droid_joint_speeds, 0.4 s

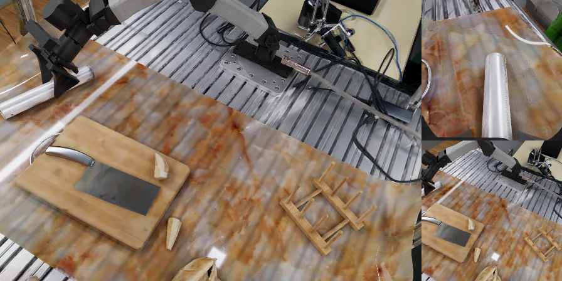R joints -45 147 121 -14 -23 -17, 495 -411 31, 77 -22 -60, -29 -96 -2, 59. Camera 935 235 800, -56 -21 -80, -50 85 13

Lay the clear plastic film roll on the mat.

[-0.01, -0.25, -0.22, -0.01, -0.01, -0.01, 0.21]
